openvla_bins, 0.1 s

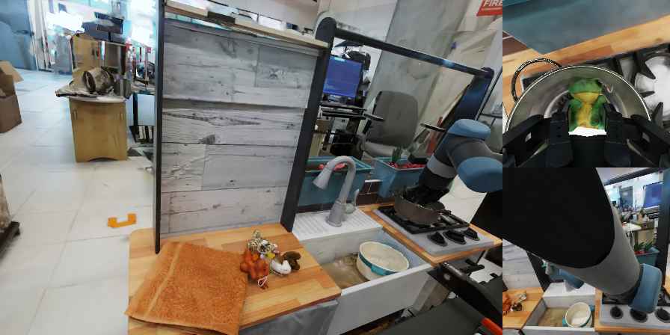R 535 124 800, -6 76 65, 100 0 8, 33. Camera 504, 15 -92 -37

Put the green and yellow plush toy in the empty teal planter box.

128 127 127 128 128 128 1
